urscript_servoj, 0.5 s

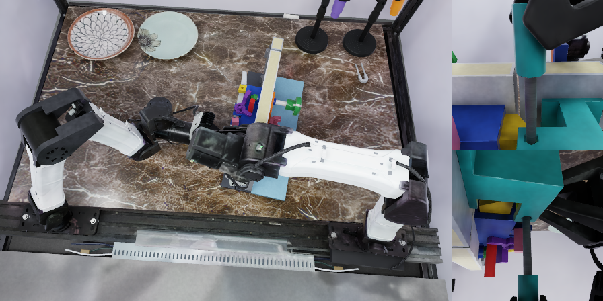R joints 83 103 98 -68 43 -113, 183 -40 234, 70 9 -71, -11 99 2, 12. L joints -50 116 45 68 49 1, 192 -29 146, -16 -99 -2, -99 16 1, 15. Camera -156 -26 926, 39 1 -92, 6 -100 2
servoj([1.4506, 1.8040, 1.7187, -1.1854, 0.7558, -1.9735]) # right
rq_move(222) # right
servoj([-0.8773, 2.0197, 0.7800, 1.1938, 0.8500, 0.0247]) # left
rq_move(213) # left

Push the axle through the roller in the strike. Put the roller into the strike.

servoj([1.4460, 1.8076, 1.6889, -1.1615, 0.7575, -1.9809]) # right
rq_move(254) # right
rq_move(255) # left
